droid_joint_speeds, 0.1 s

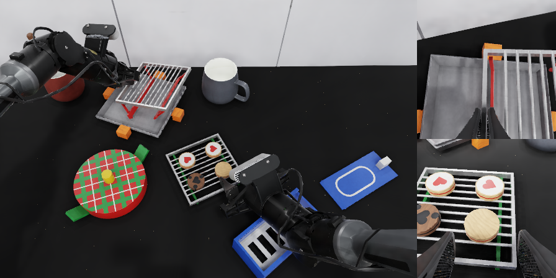R joints 35 96 -26 6 -34 -3, 316 -89 47, 73 47 -50, 54 -84 0, 51. L joints -12 124 -106 -21 43 18, 545 153 90, 50 -36 -79, -35 -92 20, 4. Camera 16 -37 628, 56 0 -83, 1 -100 0

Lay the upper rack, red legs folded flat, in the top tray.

[0.00, 0.00, 0.00, 0.00, 0.00, 0.00, 0.50, 0.13, 0.11, -0.06, -0.10, 0.04, 0.21, 1.00]
